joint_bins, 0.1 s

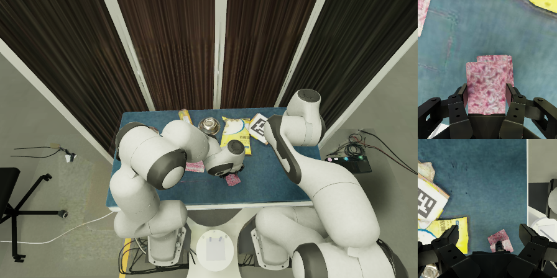R joints 0 -40 -1 -153 -1 113 45, 333 -258 307, -1 -1 -100, -100 1 1, 85. L joints 12 10 -55 -154 24 159 -131, 275 -54 61, 1 0 -100, 36 -93 1, 51. Camera -133 39 1189, 48 2 -88, 3 -100 0

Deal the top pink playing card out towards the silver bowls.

128 128 128 128 128 128 128 255 135 122 119 127 116 127 137 124
